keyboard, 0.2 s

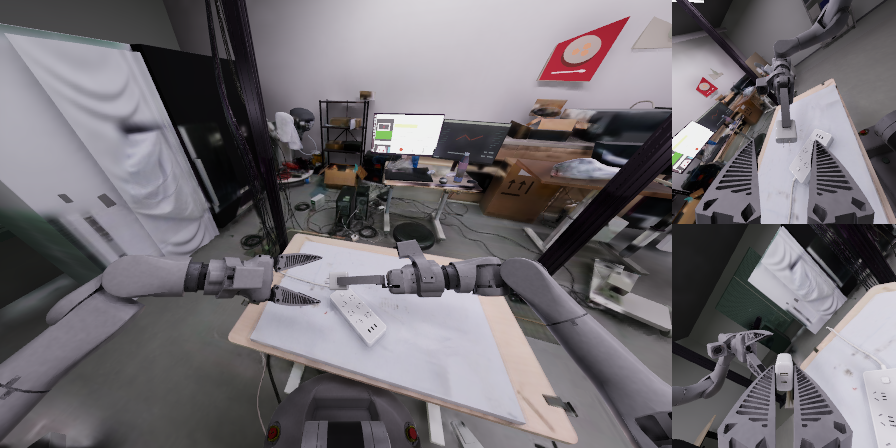R 23 424 320, -97 21 11, 23 78 58, 30. L -51 403 311, 86 41 30, -2 61 -79, 98. Base. Camera 673, 0 59 81, 100 0 0

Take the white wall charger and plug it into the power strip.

R> d7 f13 w2 k1 q1 l11 x30 L> a22 f4 s4 q1 j1 z2
